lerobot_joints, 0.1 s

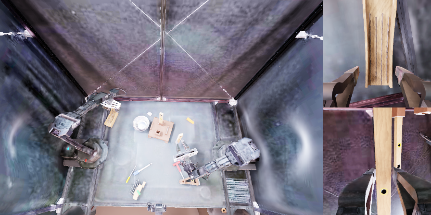R joints 27 10 39 -77 86 -38, 62 -121 158, 92 32 -22, -33 95 1, 22. L joints 73 2 29 -1 56 -3, 307 358 66, 2 -1 -100, 28 96 -1, 62. Camera -165 3 1142, 42 -1 -91, 1 -100 1
{"right_j1.pos": 27.3, "right_j2.pos": 10.4, "right_j3.pos": 39.0, "right_j4.pos": -76.7, "right_j5.pos": 85.7, "right_j6.pos": -38.3, "right_grip.pos": 34, "left_j1.pos": 72.5, "left_j2.pos": 2.3, "left_j3.pos": 29.4, "left_j4.pos": -1.1, "left_j5.pos": 56.3, "left_j6.pos": -2.8, "left_grip.pos": 98}

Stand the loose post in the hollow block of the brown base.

{"right_j1.pos": 27.3, "right_j2.pos": 10.4, "right_j3.pos": 39.0, "right_j4.pos": -76.7, "right_j5.pos": 85.7, "right_j6.pos": -38.3, "right_grip.pos": 14, "left_j1.pos": 72.6, "left_j2.pos": 3.8, "left_j3.pos": 31.2, "left_j4.pos": -1.2, "left_j5.pos": 54.0, "left_j6.pos": -2.7, "left_grip.pos": 100}
